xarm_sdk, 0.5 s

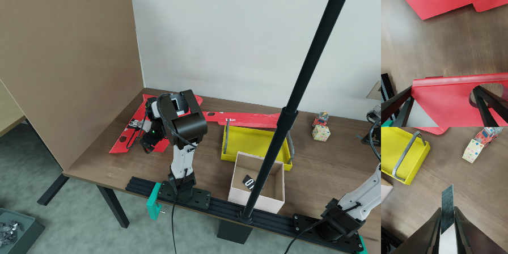R 287 -370 225, 42 27 -87, 53 -85 -1, 16. L 173 451 80, 3 32 -95, 98 -20 -3, 86. Camera -355 126 725, 72 20 -67, 27 -96 0
right.set_servo_cartesian([287.0, -370.1, 225.4, -179.2, -29.9, 31.4])
right.set_gripper_position(145)
left.set_servo_cartesian([172.9, 451.1, 79.8, -178.0, -18.5, 77.6])
left.set_gripper_position(783)

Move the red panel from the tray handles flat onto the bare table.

right.set_servo_cartesian([287.2, -370.3, 225.7, -179.2, -29.9, 31.4])
right.set_gripper_position(4)
left.set_servo_cartesian([180.0, 464.7, 46.5, -181.2, -19.7, 86.3])
left.set_gripper_position(417)
